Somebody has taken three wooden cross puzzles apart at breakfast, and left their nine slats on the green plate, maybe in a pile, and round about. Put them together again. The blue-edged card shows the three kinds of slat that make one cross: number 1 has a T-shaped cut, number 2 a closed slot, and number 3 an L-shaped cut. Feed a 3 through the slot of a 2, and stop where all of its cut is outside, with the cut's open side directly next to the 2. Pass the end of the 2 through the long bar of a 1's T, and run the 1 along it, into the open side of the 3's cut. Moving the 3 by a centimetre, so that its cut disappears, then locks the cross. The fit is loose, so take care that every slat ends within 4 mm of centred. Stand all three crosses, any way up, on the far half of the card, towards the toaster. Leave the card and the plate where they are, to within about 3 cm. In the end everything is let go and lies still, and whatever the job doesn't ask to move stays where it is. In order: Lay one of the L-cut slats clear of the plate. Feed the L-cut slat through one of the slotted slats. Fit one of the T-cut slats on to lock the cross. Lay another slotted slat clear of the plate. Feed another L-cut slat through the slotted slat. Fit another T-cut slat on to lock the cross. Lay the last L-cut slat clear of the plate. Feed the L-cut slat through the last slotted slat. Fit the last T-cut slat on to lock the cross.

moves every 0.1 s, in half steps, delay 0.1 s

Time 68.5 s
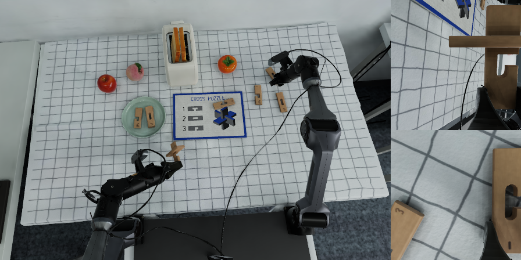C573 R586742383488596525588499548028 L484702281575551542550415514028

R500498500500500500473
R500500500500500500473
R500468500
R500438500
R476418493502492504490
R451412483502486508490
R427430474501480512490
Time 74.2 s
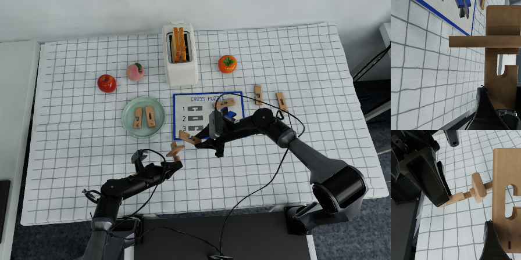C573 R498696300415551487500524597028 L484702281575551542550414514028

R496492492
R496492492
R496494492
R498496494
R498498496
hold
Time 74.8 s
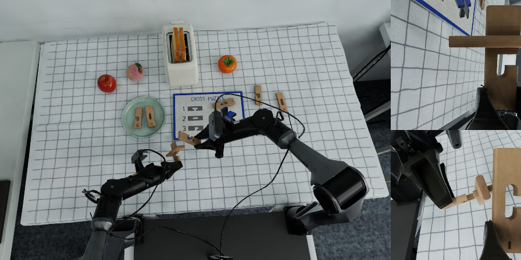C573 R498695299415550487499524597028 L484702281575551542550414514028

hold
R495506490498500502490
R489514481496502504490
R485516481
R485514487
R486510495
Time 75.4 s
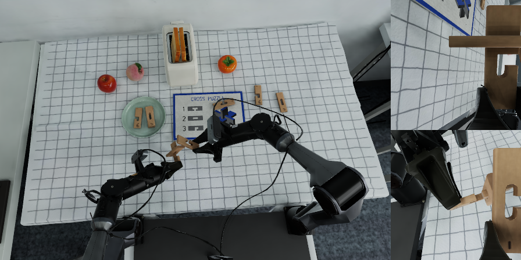C573 R496697296414549485498526597028 L484702281575551542550414514028

R488510497
R490510499
R488510499
R488504501
R488500501
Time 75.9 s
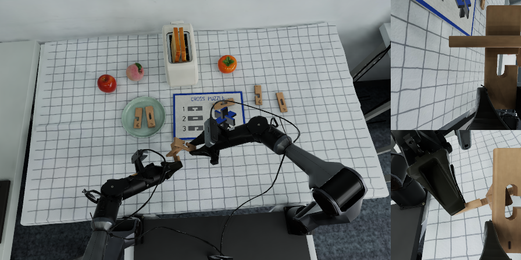C573 R494697295413548486498525597028 L484702281575551542550414514028

R486496503
R486494503
R484492505
R486492503
R490498507512492501490
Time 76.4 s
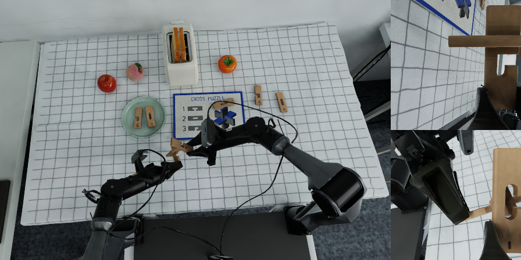C573 R491695294413548486499526597028 L484702281575551542550414514028

R493504510522482503490
R495508512530474504490
R496512508530470506490
R498516508528470502490
R498518508528470500490
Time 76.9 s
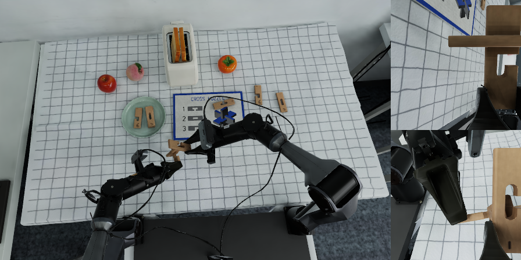C573 R490694295413547483486510598028 L484702281575551542550415515028

R500518506518480497490
R500516504508488496490
R500514504502494498490
R500514502
R500514502
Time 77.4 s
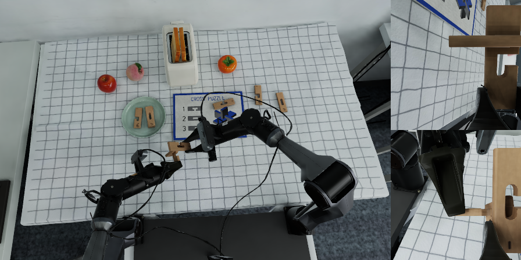C573 R489695296415548479476500597028 L483703281575551543550415515028

R500514502
R500514502
R502512502
R502512502
R502508502 L502496500
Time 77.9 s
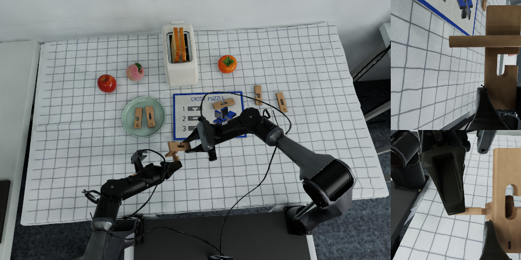C573 R489695296415548478475500597028 L483703281574551543550415515028

R500508502 L502496500
R500506502 L502496500
R500506502 L502496500
R502504500 L502496500
R502504500 L502496498
R512498501498500502490 L502496498
R524490501496498506490 L502496500
R530498504480512503490 L502496500
R528504508462530498490
R518498499456538496490 L498502502
R512490495458540496490 L496504502
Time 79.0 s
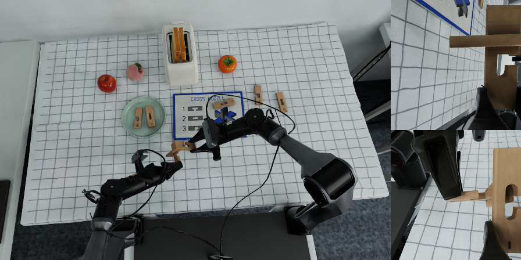C573 R494699297415548478482512598028 L484702281576550542550414514028

R504490498476528499490 L496504504
R498494502488518499490 L496504504
R494494504496512502490 L496504504
R492494504498508502490 L496504502
R490488501498508502490
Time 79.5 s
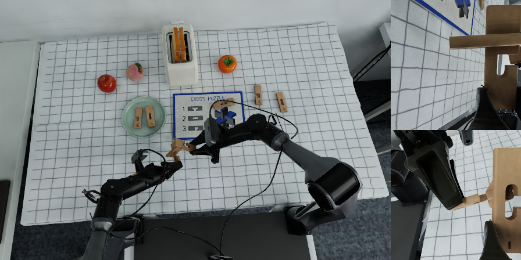C573 R494699295413547482494526596028 L484702281575551542550414514028

R490482501500506500490
R486478499
R484474499
R484470497 L502498496
R482468495 L504498494
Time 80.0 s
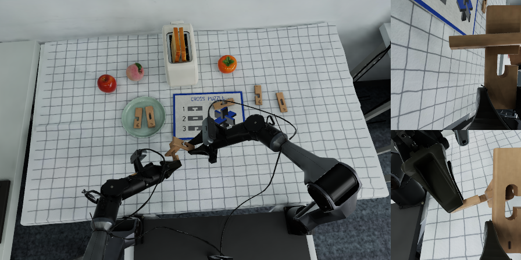C573 R492699296414548484497527596028 L483703282574551544550415516028

R482470497512492509490 L506498494
R484472499521482511490 L506498494
R484474499529474514490 L506500492
R486476497531470516490 L506498492500506500490
R488480497529468514490 L506498492500506500490
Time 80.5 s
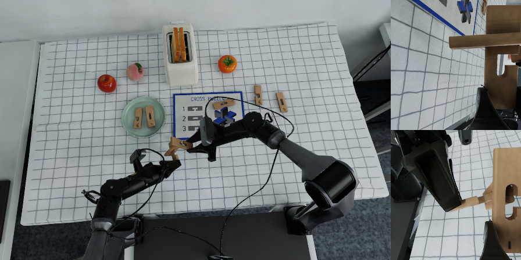C573 R491699297414549483490516598028 L483703282573551545550415516028

R488482495529470510490 L506500494
R492482496520480507490 L504500496
R494484494510488507490
R496484494504494504490
R496486494
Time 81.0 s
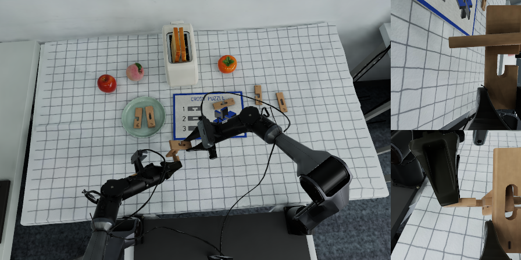C573 R490698298415548477475502597028 L483703281575551543550415515028

R496486494
R496486494
R496486496
R496488496
R496490496
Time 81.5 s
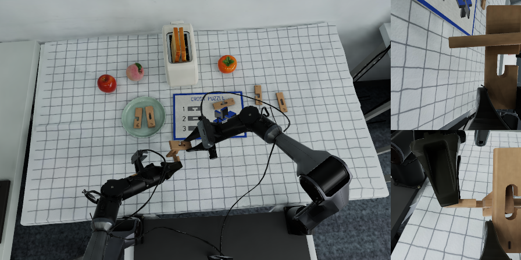C573 R490698297415548477474502597028 L484703281575551542550415514028

R498492498
R498492498 L498500504
R500494498 L498500504
R500494500 L498500504
R500494500 L498500504
R500494500 L498500504
R500496500 L498500504
R500496500 L498502502
L498502502
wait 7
R498498498503500490490
R498498498507500478490
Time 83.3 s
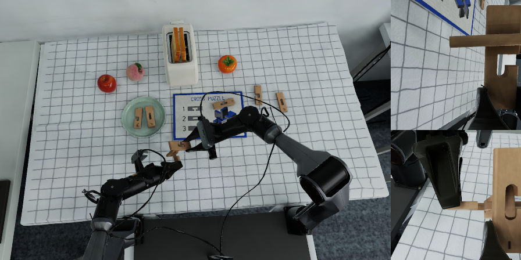C573 R489697297416548476474501596028 L484702281575551542550415514028

R500500500510500471490
R500502500510500469490
R502504498510500469490
R504508500510500469490
R502508502507500478490
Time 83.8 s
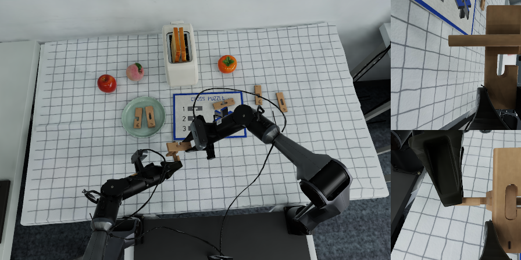C573 R490697297426564479474502596028 L484702281575551543550415514028

R502506502505500486490
R502506502502500494490
R502506502
R502506504
R502506502
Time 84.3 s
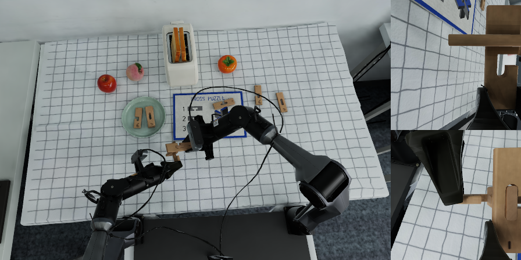C573 R490697297430569480474501597028 L484702281575551543550415514028

R502506502
R502506504
R502504504
R502504504
R502504502
R500504502
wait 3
R496508500
R494512500498498502490
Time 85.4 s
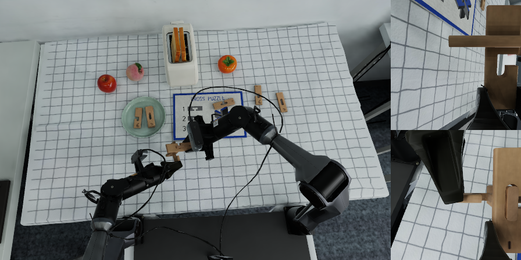C573 R490697297431570480474501596028 L484702281575551543550415514028

R494514500
R492512498
R492512496
R494510494
R496510492
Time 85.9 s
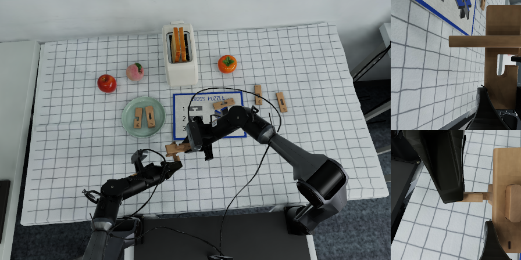C573 R489699296431569479472502596028 L484702281575551543550415514028

R496508492
R496506492
R496504494
R498502496
hold
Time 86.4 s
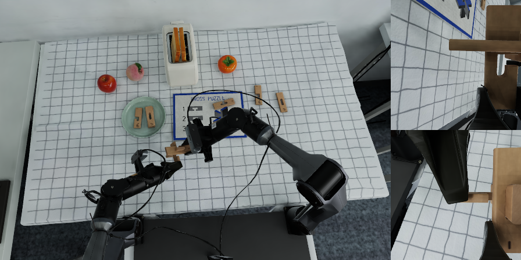C573 R489701295431569478472503596028 L484702281575551542550415515028

hold
hold
hold
hold
hold
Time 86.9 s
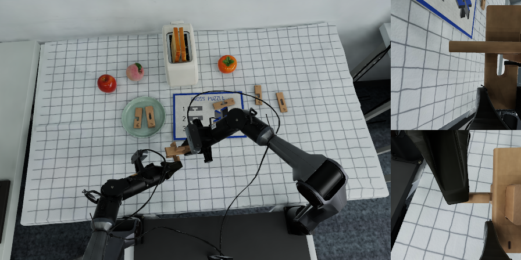C573 R489701295431569478472503596028 L484702281575551542550415515028

hold
R500498498
R500500498500502502490
R496504498
R494508498
R494506500
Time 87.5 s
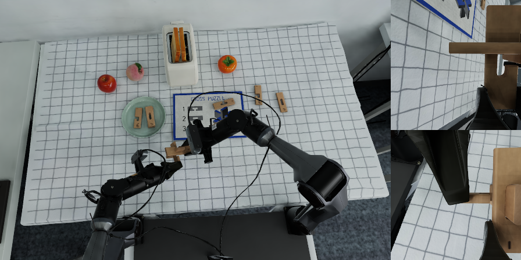C573 R489701295430569479473502596028 L484702281575551542550415514028

R494506502500500498490
R494506504
R494506506
R496508504
R498508502
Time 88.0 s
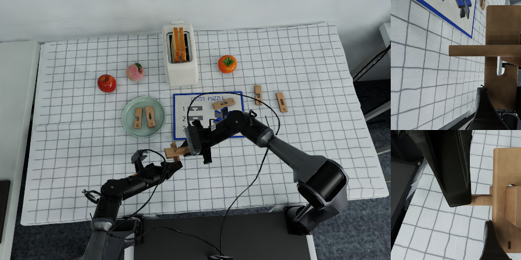C573 R488701294430569479473502596028 L484702281575551542550415514028

R500510500
R502510498
R502510494
R502508494
R498510494
R492510496
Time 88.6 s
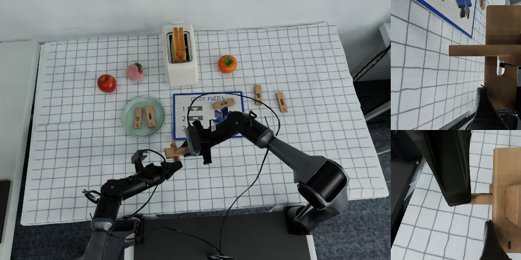C573 R488702294430569480474501597028 L484702281575551542550415514028

R490510495
R492510496
R494510498
R494510496
R496510496
R496508498
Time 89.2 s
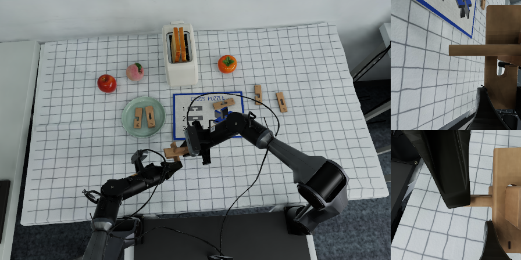C573 R487703294430569481474500597028 L484702281575551542550415514028

R496506498
R498504498
hold
hold
hold
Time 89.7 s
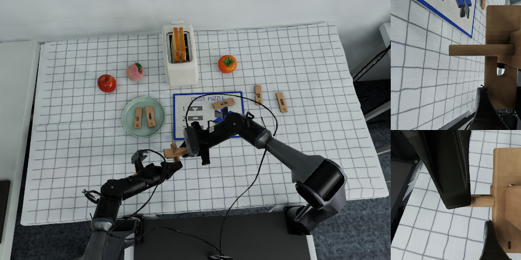C573 R487704294431569480474501597028 L484702281575551542550415514028

R496508498500498498490
R492516498498496500490
R494516500
R496514498
R498510496500498504490
R502508492
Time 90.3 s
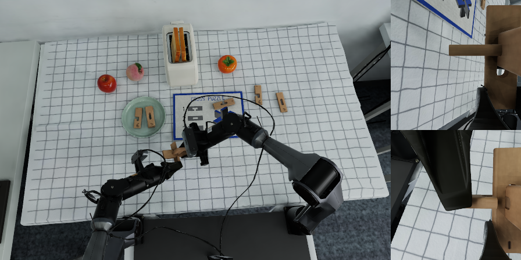C573 R486706293431569479472502596028 L484702281575551542550415514028

R505508486
R505506488
R507504488
R507502488
R509502488
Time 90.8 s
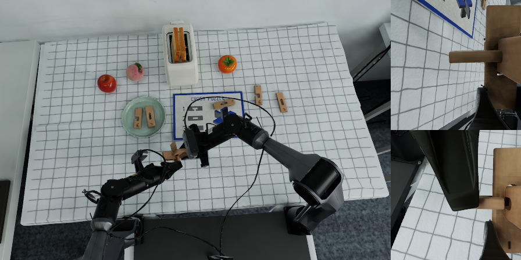C573 R486706292430568478472503596028 L484703281575551542550415515028

R509500488
R506500492
R504500494
R504500494
R504500494
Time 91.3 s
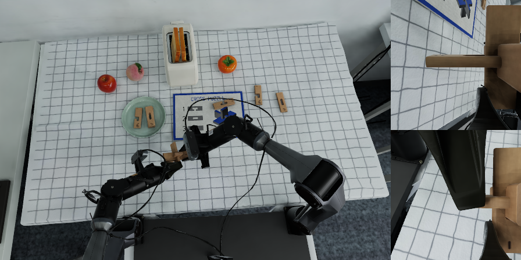C573 R486706291430568478472503596028 L484703281575551542550415515028

R504500494
R504500494
R504500494
R504500496
R502500496
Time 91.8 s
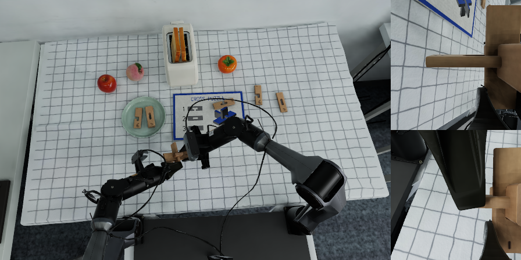C573 R487706291430568479473502596028 L484702280575551542550415514028

hold
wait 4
R500500498500500500514
R500500498500500500513
R500500498500500500510
R500498504
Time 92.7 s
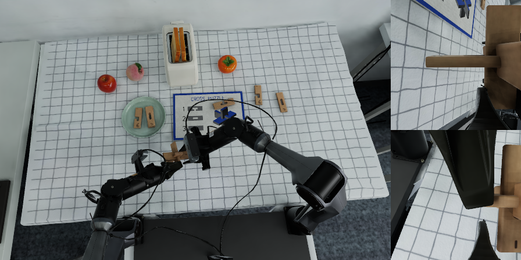C573 R487706290430568478472502596039 L484702281575551542550415514028

R500498504
R500498504
R527474510
R555448517
R578446535496508496506
